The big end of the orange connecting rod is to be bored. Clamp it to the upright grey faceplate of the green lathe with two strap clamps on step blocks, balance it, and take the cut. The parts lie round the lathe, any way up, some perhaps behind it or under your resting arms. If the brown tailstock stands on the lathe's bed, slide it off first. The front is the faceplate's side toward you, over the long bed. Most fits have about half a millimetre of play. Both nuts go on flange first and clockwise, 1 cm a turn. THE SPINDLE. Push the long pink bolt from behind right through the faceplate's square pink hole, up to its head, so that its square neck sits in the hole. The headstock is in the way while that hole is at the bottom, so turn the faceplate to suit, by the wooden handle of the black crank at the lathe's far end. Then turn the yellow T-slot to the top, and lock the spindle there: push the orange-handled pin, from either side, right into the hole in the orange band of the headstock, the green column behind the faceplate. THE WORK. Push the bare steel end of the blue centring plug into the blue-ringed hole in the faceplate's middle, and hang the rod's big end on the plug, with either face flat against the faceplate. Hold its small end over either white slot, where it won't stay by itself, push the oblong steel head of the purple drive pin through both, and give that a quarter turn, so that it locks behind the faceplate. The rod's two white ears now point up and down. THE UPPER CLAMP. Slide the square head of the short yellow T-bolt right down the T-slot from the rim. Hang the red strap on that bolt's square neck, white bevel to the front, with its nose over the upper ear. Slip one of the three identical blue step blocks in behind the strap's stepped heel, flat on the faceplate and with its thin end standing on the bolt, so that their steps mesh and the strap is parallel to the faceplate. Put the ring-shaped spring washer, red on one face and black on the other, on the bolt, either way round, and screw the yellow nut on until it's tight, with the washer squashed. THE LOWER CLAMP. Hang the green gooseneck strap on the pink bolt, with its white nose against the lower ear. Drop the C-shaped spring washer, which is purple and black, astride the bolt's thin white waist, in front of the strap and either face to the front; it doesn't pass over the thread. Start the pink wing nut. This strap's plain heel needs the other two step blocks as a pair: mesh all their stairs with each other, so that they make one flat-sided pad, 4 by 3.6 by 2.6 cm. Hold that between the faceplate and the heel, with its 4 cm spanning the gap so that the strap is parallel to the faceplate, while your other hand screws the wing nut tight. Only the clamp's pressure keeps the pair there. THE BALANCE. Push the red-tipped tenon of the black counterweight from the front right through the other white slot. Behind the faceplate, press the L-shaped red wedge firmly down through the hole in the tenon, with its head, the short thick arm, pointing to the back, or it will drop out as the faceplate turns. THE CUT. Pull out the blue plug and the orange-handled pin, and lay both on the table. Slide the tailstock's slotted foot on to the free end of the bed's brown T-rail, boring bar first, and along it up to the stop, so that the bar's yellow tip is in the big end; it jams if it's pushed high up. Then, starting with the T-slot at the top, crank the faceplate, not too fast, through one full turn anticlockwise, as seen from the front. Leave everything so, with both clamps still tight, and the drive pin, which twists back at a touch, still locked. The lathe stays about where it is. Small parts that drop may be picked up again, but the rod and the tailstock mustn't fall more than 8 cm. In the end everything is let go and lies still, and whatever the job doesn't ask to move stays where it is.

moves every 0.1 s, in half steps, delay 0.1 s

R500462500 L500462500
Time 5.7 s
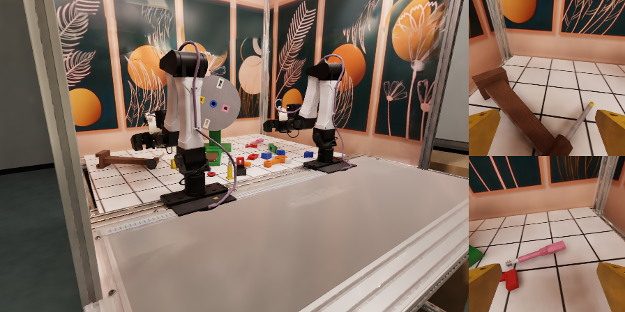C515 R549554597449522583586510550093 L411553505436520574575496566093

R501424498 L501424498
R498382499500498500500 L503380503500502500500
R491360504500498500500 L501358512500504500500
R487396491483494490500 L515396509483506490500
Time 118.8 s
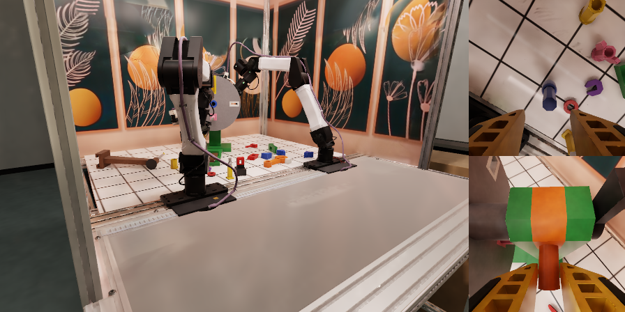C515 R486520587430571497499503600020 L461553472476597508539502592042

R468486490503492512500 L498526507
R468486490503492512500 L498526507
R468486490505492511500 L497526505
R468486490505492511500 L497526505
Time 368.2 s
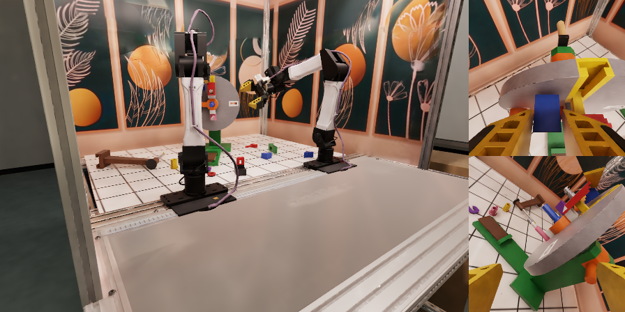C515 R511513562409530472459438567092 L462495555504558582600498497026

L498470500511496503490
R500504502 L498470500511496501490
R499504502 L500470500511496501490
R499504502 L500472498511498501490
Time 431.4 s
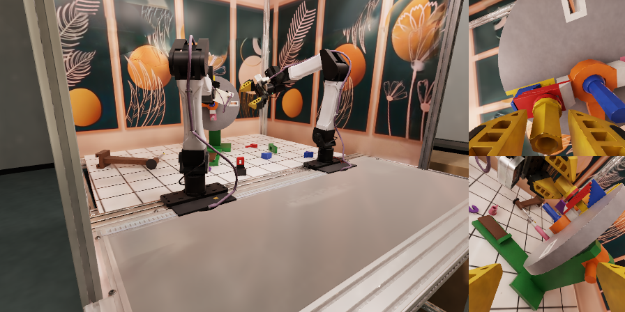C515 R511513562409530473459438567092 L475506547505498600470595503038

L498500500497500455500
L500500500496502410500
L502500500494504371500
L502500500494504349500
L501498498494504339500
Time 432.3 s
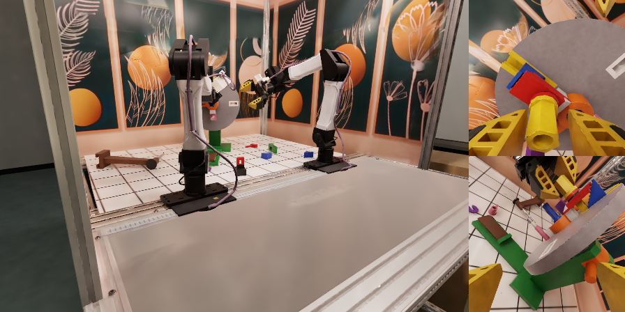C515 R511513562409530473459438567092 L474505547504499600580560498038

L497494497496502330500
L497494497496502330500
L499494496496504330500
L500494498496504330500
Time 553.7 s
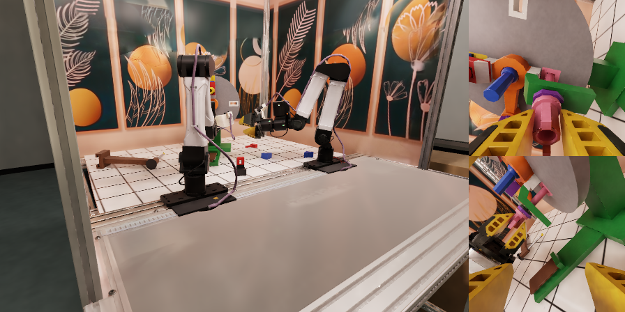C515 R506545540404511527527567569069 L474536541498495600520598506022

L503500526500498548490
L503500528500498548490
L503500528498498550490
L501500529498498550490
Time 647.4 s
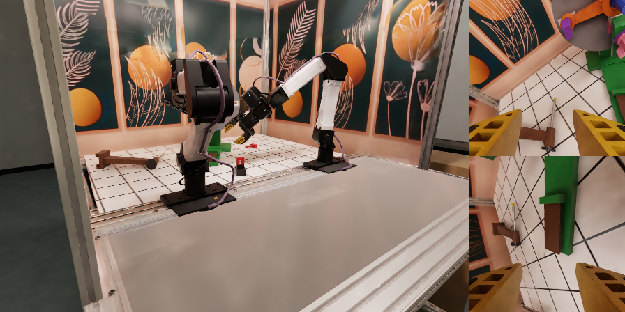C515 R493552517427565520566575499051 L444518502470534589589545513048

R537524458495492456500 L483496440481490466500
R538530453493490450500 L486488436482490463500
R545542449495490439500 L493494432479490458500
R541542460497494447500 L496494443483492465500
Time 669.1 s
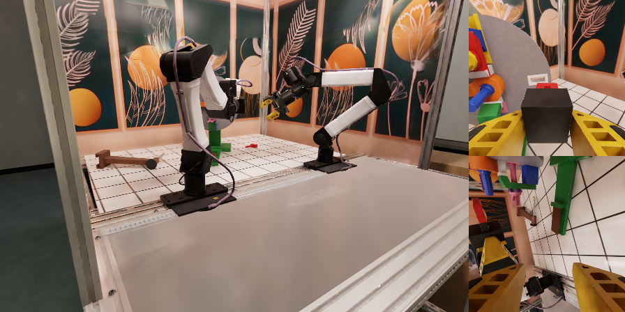C515 R530529532414551503551586507044 L500517531510497599599504490038

R493498539538520519500 L486516535491486490490
R498508533536520518500 L493512539494492493490
R499498529531516515500 L495512530495494495490
R494484526526512512500 L494506526497496497490
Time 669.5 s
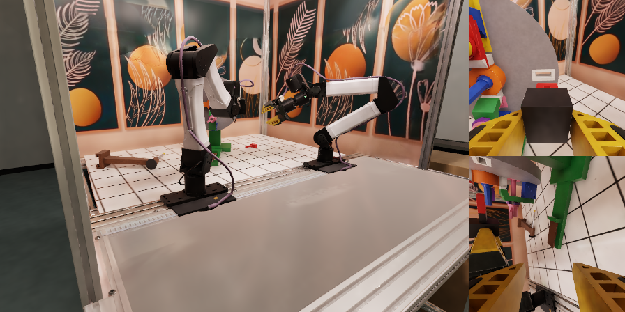C515 R531534534412545515547587513044 L499519537504501600600500496038

R489476523521510511500 L492502525
R490478517517506508500 L490502525
R491484513514504507500 L493502522
R491484513514504505500 L495500522
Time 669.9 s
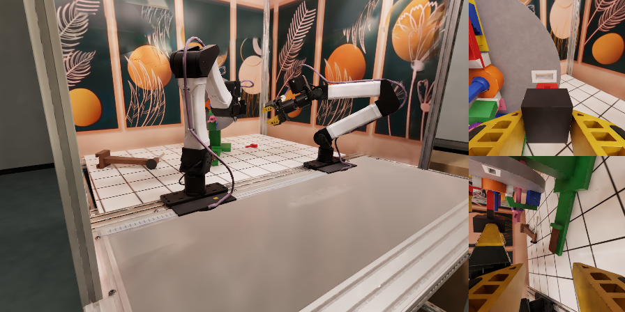C515 R531533536411541520545588516044 L499520540502502600600500498038

R493484512514504505500 L497500521
R494486510511502503500 L498500517
R496490507507502502500 L499502511
R497496505 L498502507
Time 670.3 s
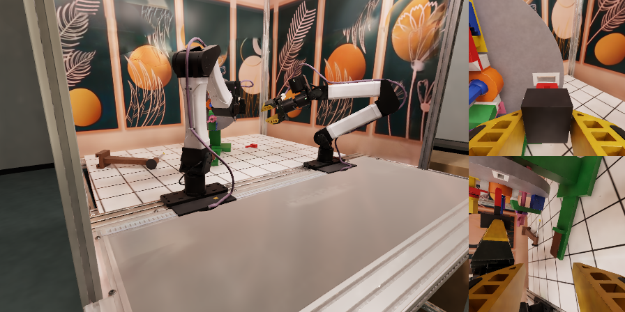C515 R530531537411538523543588520044 L499520542501502600600500499038

L498500507
L498500507
R500504498 L499500504
R500504498 L502502501
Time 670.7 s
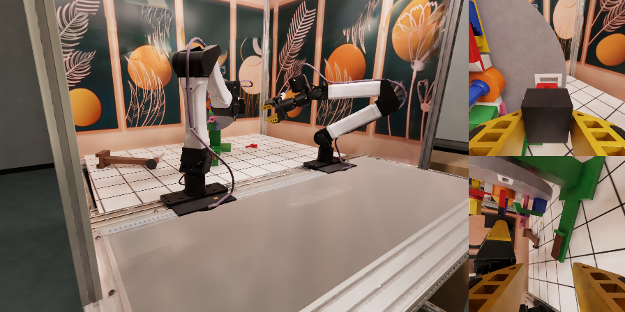C515 R530530538411537525542588521044 L498520543500502600600499500038

L504502501
L502502501
hold
hold
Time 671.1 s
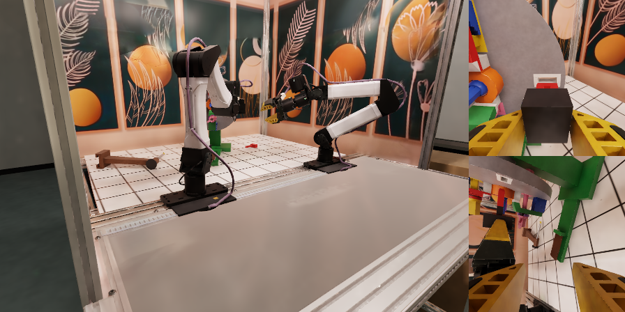C515 R530531538411538524543588521045 L498520543502502600600498498038

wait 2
L500502506
L501502510
L499502513
L499502513
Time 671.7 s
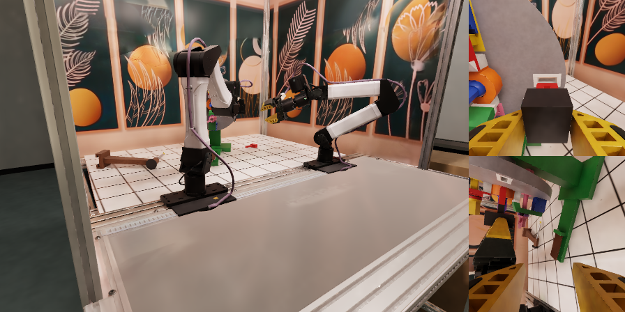C515 R530531538411538524543588521045 L498520544502502600600499498038

L500500515
L501498510
L501496510
L501496510
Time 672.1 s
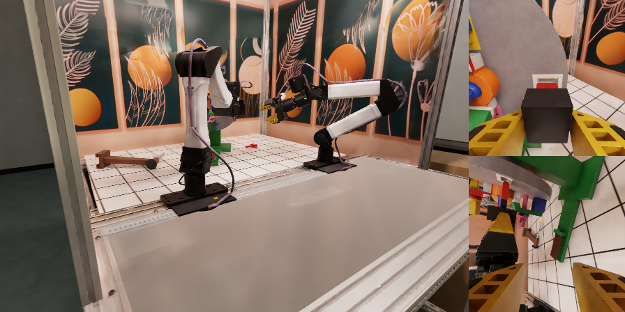C515 R530531538411538524543588521045 L498521547501503600600499499038

L502496516
L501498518
L501498518
L500502516
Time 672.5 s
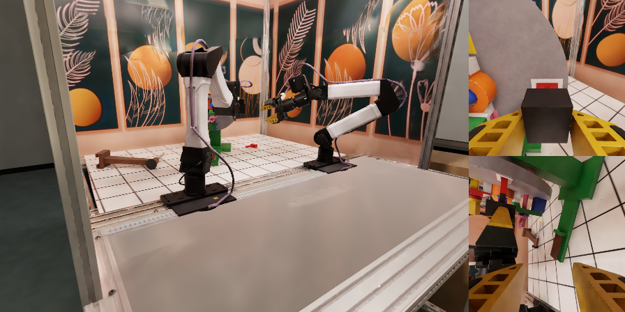C515 R530531538411538524543588521045 L498520549502502600600498499038

L502502514
L502500514
L500502516
L500502515
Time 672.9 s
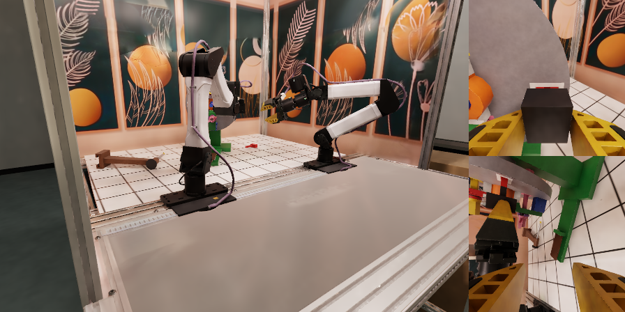C515 R530531538411538524543588521045 L498520552502502600600498498038

L500502516
L500502516
L500502516
L500502515
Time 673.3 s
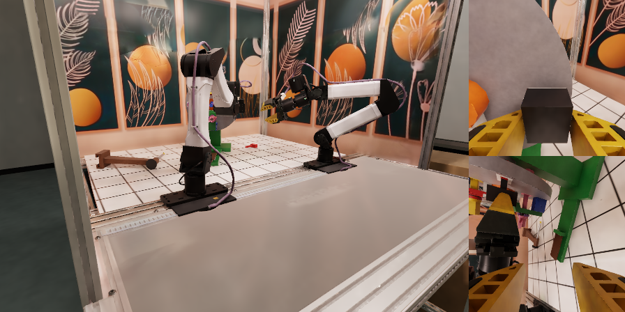C515 R530531538411538524543588521045 L498520555502502600600498498038

L500502515
L500502515
L500502516
L500502516
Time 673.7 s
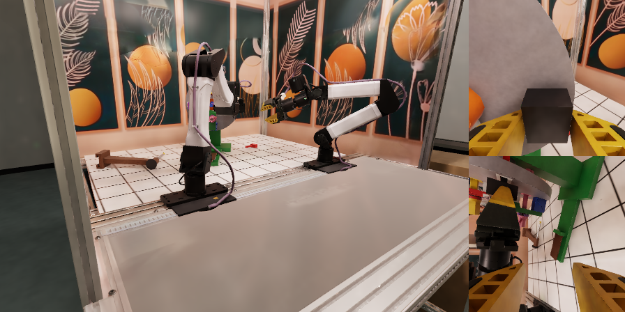C515 R530531538411538524543588521045 L498520557502502600600498498038

L501502512
L500502506
L501502504
L501502504
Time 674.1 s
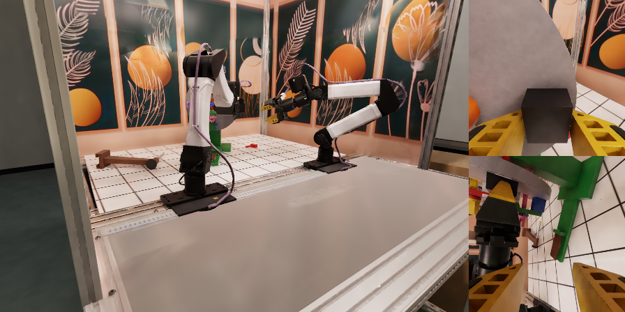C515 R530531538411538524543588521045 L498520559502502600600498498038

L501504504
L501504504
L501502504
L501502504
L501502504
R498508517507496488500 L501504504
R497516536512492474500 L501502504
R495522553517486463500 L501502504
R495516559521480462500 L501502504
R496516559523472461500 L501504504
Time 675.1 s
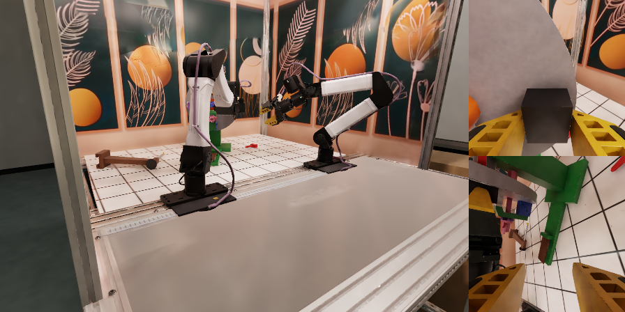C515 R530536544417550525555580522045 L498520559502502600600498498038

R498520558521468462500 L501502504
R502522564519464462500 L501502504
R502524565519462460500 L501502504
R505526567519462460500 L501502504
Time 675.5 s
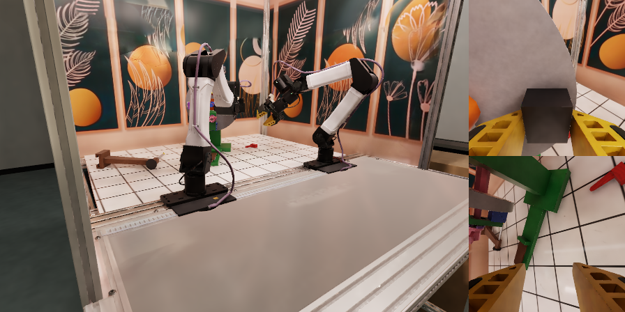C515 R529541556428566521569565532045 L498520559502502600600498498038

R507530566518462458500 L501502504
R511530565516462459500 L501504504
R513532565516464459500 L501502504
R516532564518466456500 L501502504
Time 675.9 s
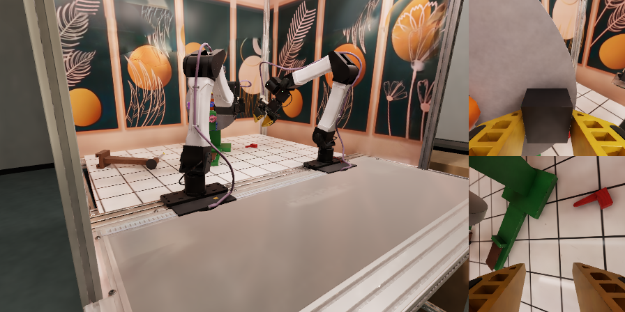C515 R528546567440578515574548547045 L498520559502502600600498498038

R521534567517468454500 L501504504
R524536570517470452500 L501502504
R529540573516472450500 L501502504
R532544568514474451500 L501502504
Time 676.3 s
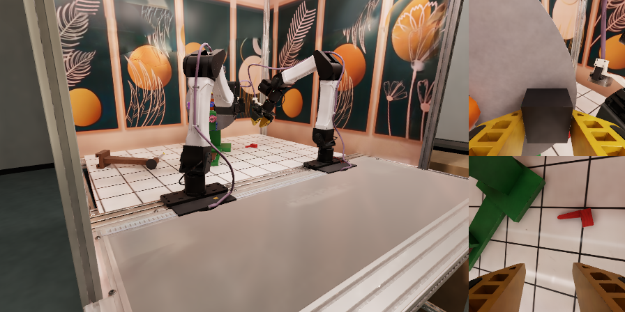C515 R527550578453587513573530562045 L498520559502502600600498498038

R534544559511476456500 L501502504
R536542551510480460500 L501504504
R533538539506484467500 L501504504
R528536530504488474500 L501502504
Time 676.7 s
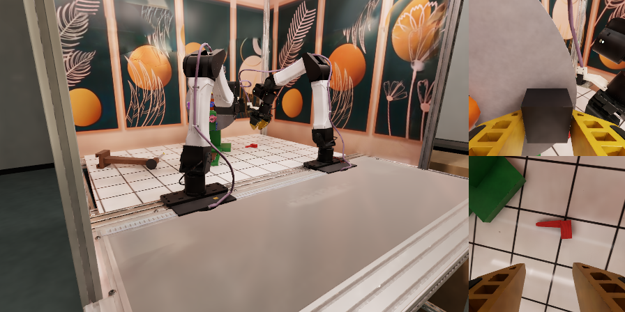C515 R528556586468593514569513571045 L498520559502502600600498498038

R525532525501492481500 L501502504
R524528521500496484500 L501502504
R520524520501496487500 L501502504
R518522522501498487500 L501504504
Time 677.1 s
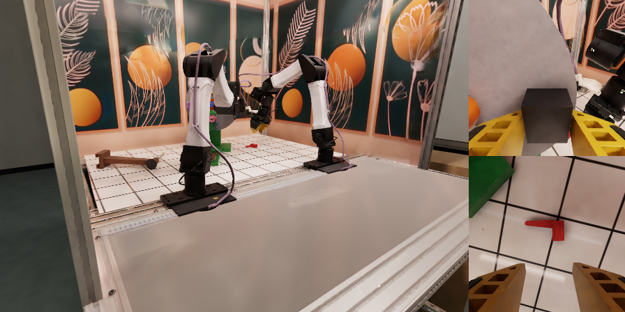C515 R529560588474595514567507574045 L498520559502502600600498498038

R516522523501498489500 L501502504
R514522523501498489500 L501502504
R514516521502498491500 L501502504
R512510522502498493500 L501502504
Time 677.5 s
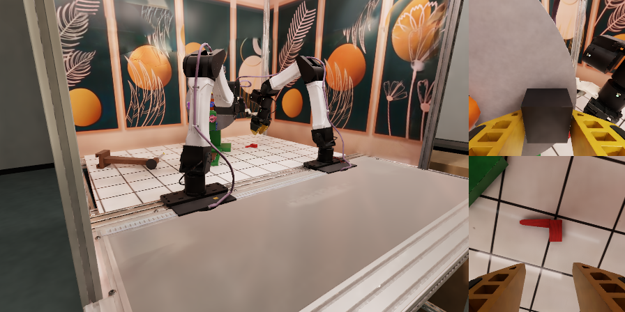C515 R530563589477596513566506575045 L498520559502502600600498498038

R511506520 L501502504
R511504520 L501502504
R513506517 L501502504
R513506517 L501502504
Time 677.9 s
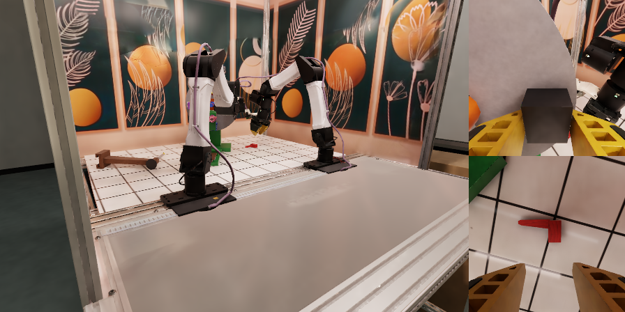C515 R530563590477596514565505576045 L498520559502502600600498498038

R512506514 L501502504
R508504508 L501502504
L501502504
L501502504
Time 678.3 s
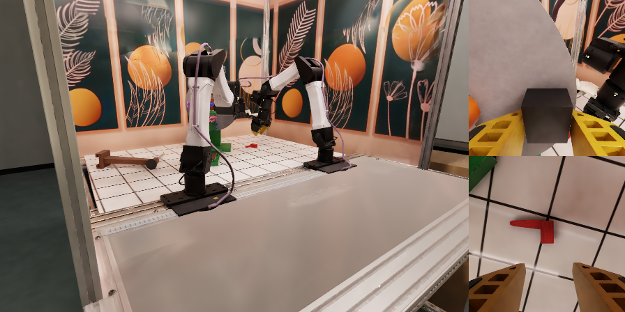C515 R531564592479597514565503576045 L498520559502502600600498498038

L501504504
L501502504
L501502504
R498506499 L501502504
R496512499 L501504504
R494516501 L501502504
R492518502 L501502504
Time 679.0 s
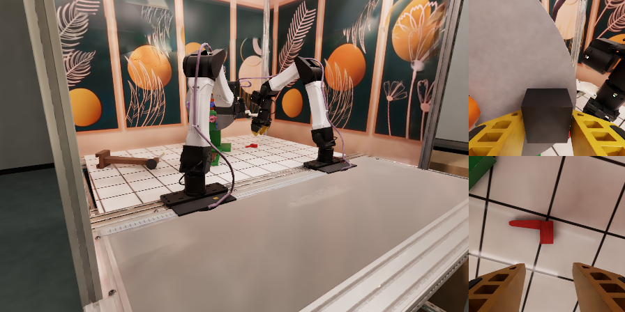C515 R531565592479597514565503576045 L498520559502502600600498498038

R488518503 L501504504
R488518503 L501504504
R488520501 L501502504
R487522499 L501502504
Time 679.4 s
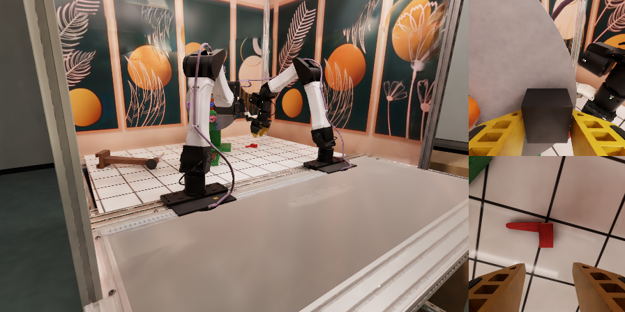C515 R530567593480597514565503576045 L498520559502502600600498498038

R487524497 L501502504
R489528497 L501502504
R489528497500498500500 L501502504
R490530494 L501502504
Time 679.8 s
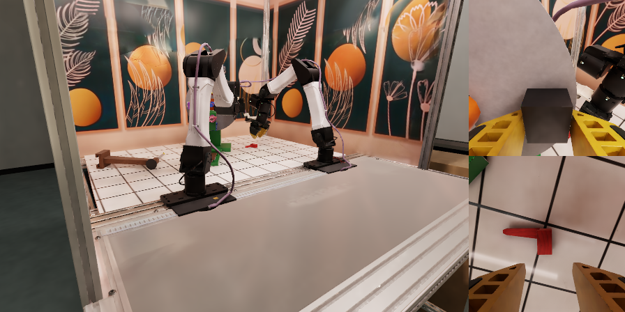C515 R529569594479597515565503576045 L498520559502502600600498498038

R490528492 L501502504
R491528490 L501502504
R491530488 L501502504
R493534487 L501504504
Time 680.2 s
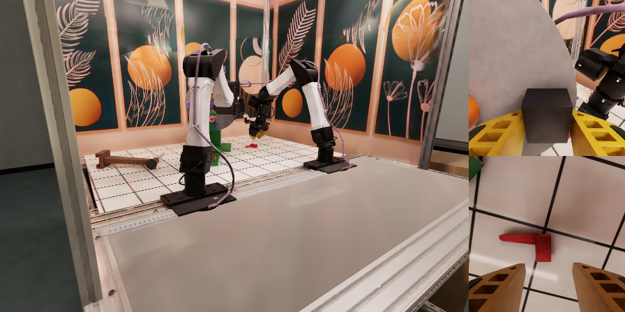C515 R528571595479596515565502576045 L498520559502502600600498498038

R492536485 L501504504
R494536485 L501502504
R494536485 L501502504
R492536485 L501502504
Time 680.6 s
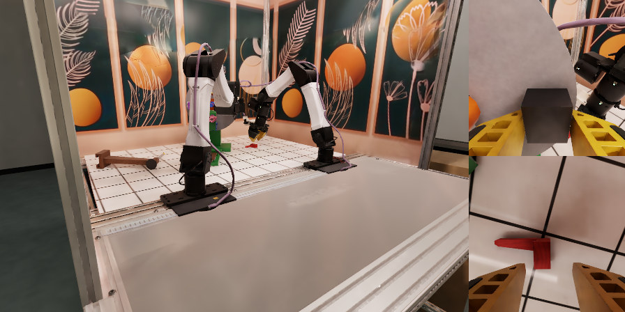C515 R528574596479596516565502576045 L498520559502502600600498498038

R492536484 L501502504
R492536484 L501502504
R494530483 L501502504
R495524481 L501502504
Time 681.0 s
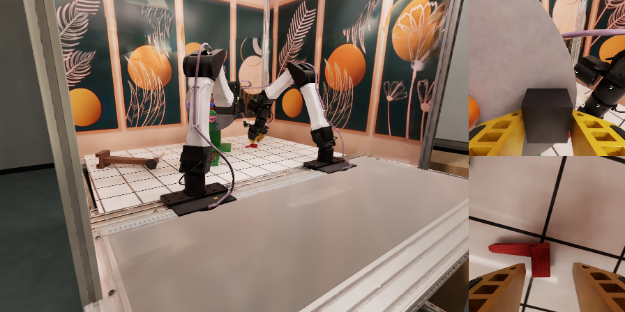C515 R527576597479596516565502576045 L498520559502502600600498498038

R495520481 L501502504
R496520478 L501502504
R496520478 L501502504
R496520478 L501502504
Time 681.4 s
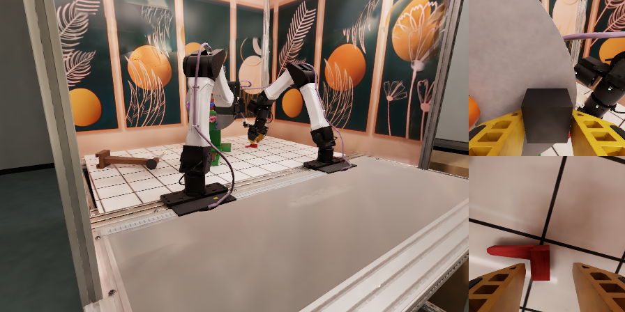C515 R527577597478596516565502576045 L498520559502502600600498498038

R497514482 L501502504
R498506490 L501502504
L501502504
L501502504
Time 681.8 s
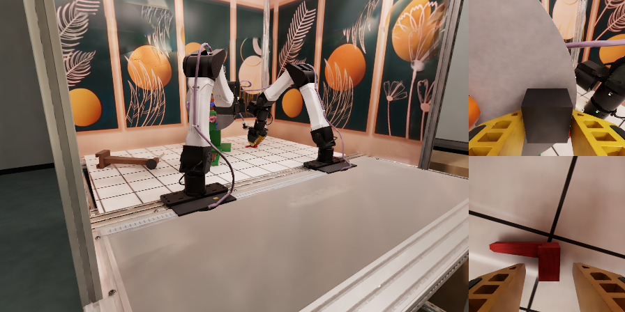C515 R527579594479597514564502577045 L498520559502502600600498498038

L501502504
L501504504
R500500500500502500464 L501502504
R500500500500500500464 L501502504
